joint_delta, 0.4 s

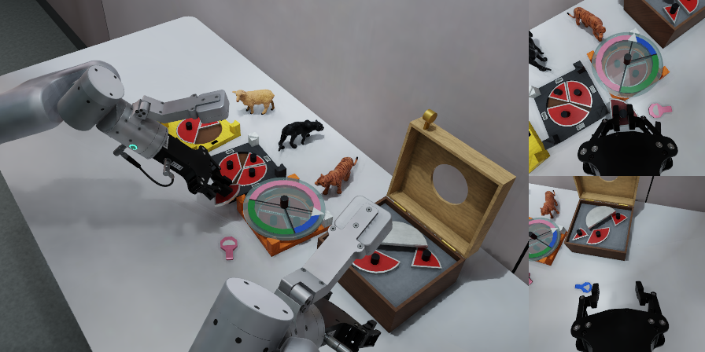R joints 17 75 -24 -117 91 43 -24, 475 -304 153, 68 18 -71, 25 -97 0, 56. L joints -25 18 34 -100 -42 65 16, 508 27 73, 60 -37 -71, -53 -85 0, 12. Camera 203 -529 717, 41 58 -70, 82 -57 0

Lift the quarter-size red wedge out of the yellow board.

R500500500500500500500501 L503443543493450500615488
